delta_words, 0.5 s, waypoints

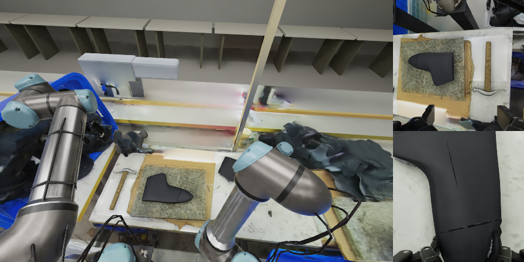R 408 969 526, -16 98 6, 39 0 92, 66. L -430 595 475, 32 95 -2, -94 33 6, 87. Camera 986, 2 73 68, 100 -2 0

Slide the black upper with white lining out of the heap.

R left 4 down 4 away 1 tipaway 0 close 40 L right 0 tipaway 0 open 1
